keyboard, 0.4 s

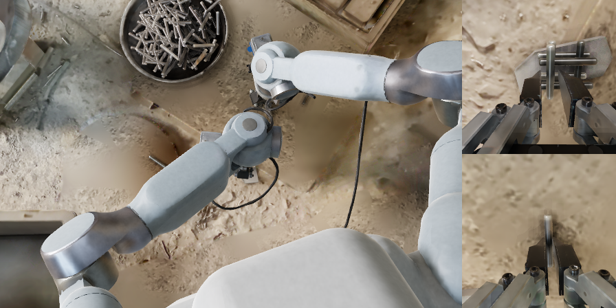R 87 1427 372, 0 100 0, 95 0 30, 7. L 29 1396 227, 0 100 0, 8 0 100, 16. Camera 1438, 0 98 18, 100 0 0

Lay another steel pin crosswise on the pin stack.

R> a1 r24 s6 q3 x7 L> a8 r17 w1 e2
